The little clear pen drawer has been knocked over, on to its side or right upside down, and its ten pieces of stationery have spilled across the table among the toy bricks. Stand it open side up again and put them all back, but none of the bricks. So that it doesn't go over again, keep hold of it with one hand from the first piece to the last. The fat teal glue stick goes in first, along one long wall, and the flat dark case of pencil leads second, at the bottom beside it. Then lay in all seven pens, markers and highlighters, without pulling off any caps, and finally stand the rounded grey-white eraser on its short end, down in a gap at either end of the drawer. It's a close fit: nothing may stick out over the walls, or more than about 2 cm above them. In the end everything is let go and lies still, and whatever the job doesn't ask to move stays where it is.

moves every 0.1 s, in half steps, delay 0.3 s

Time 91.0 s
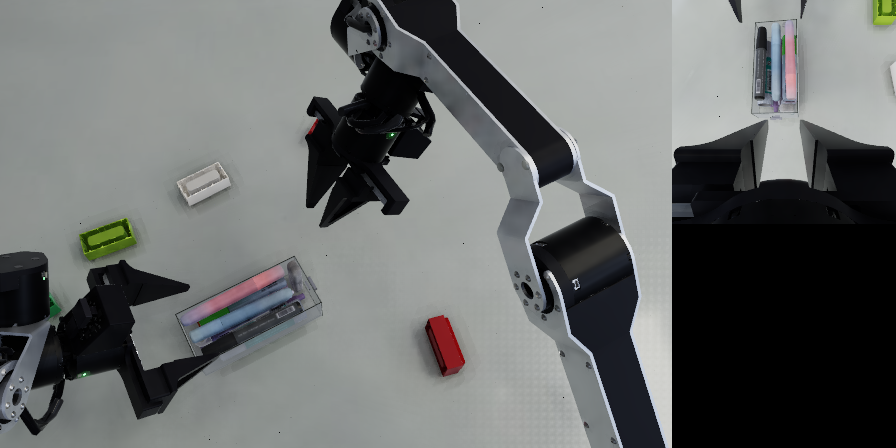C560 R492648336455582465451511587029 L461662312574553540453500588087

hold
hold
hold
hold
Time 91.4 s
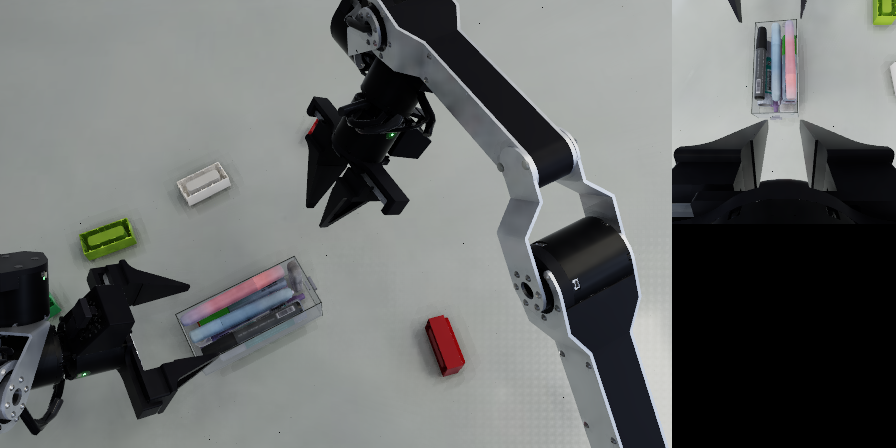C560 R492648336455582465451511587029 L461662312575553540453500588087

hold
hold
hold
hold
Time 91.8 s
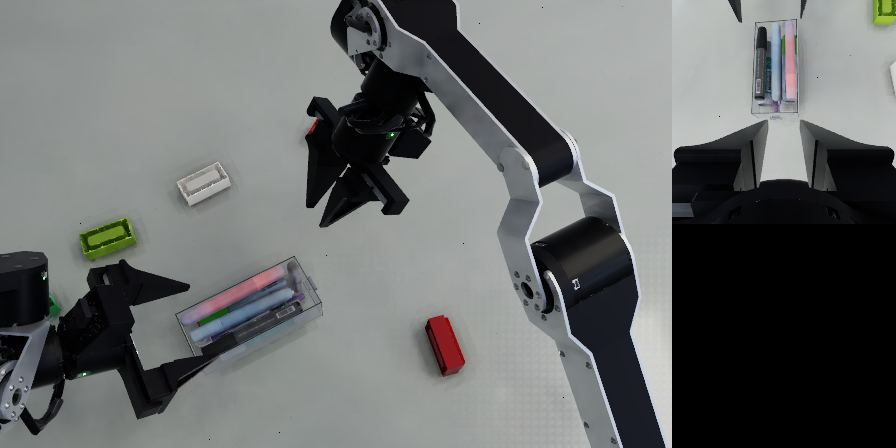C560 R492648336455582465451511587029 L461662312575553540453500588087

hold
hold
hold
hold
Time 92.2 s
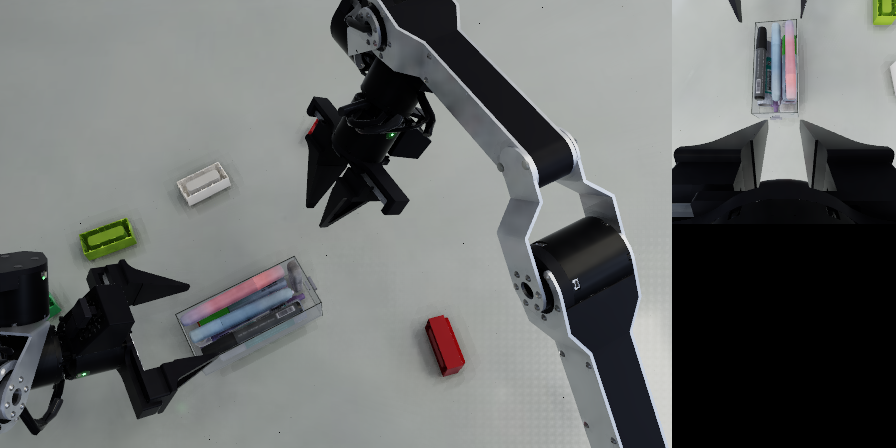C560 R492648336455582465451511587029 L461662312575553540453500588087

done
